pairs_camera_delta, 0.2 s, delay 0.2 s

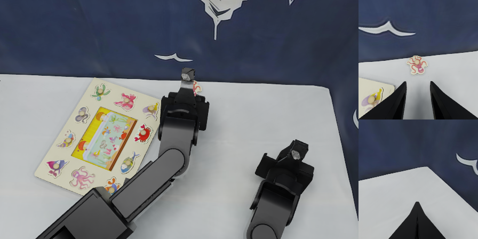R 249 58 727, 44 -64 63, 89 39 -22, 0. L 22 -52 785, 13 -46 88, 99 14 -8, 34. Camera 747, 0 -47 -88

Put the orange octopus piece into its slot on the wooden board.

R: position x=+1 y=+0 z=+0 rotation rx=+0.0 ry=+0.0 rz=+0.1 | L: position x=+0 y=-6 z=+15 rotation rx=-0.3 ry=-1.2 rz=-1.6 grip=+1
